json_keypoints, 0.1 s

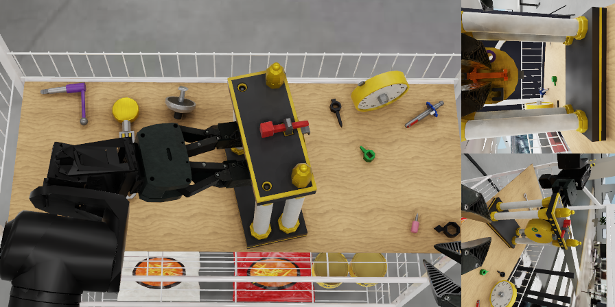R 425 -210 186, 61 72 -35, 77 -64 1, 20. L 565 -13 171, 24 -93 -29, 97 24 2, 15. Camera 238 30 1025, 35 0 -94, 1 -100 0
{"right": {"points": [352.0, -295.7, 227.6, 409.2, -196.7, 186.0, 440.1, -222.7, 186.3]}, "left": {"points": [536.3, 98.2, 204.9, 581.6, -9.0, 170.8, 548.0, -17.4, 170.3]}}

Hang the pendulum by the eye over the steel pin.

{"right": {"points": [351.9, -295.7, 227.4, 409.3, -196.8, 185.8, 440.0, -222.7, 186.1]}, "left": {"points": [535.4, 100.7, 204.8, 581.1, -6.3, 170.6, 546.7, -15.0, 170.1]}}
